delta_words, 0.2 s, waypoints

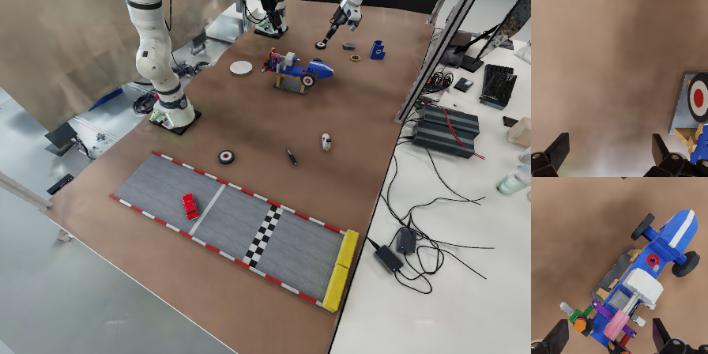R 55 606 1300, 35 92 -16, 25 -26 -93, 88. L 322 680 1367, -38 91 16, -39 0 -92, 87. Camera 869, -1 83 56, 100 2 0

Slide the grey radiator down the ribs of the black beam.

R right 5 up 16 tipnear 3 ccw 6 close 1 L right 24 down 3 away 32 tipnear 1 cw 1 tipright 1 open 1
